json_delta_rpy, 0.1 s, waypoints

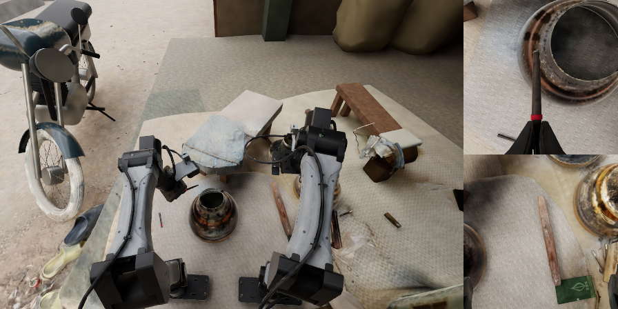R 276 -199 313, 46 0 -89, -1 -100 0, 98. L 244 153 214, 31 -26 -91, -73 -68 -5, 7. Camera -120 -28 802, 67 3 -74, 5 -100 1

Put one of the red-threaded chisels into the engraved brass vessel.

{"right": {"position": {"x": 0.0, "y": 0.0, "z": 0.1}}, "left": {"position": {"x": -0.4, "y": -24.0, "z": 17.1}, "rotation": {"roll": 6.8, "pitch": 6.2, "yaw": -15.0}, "grip": 0.01}}
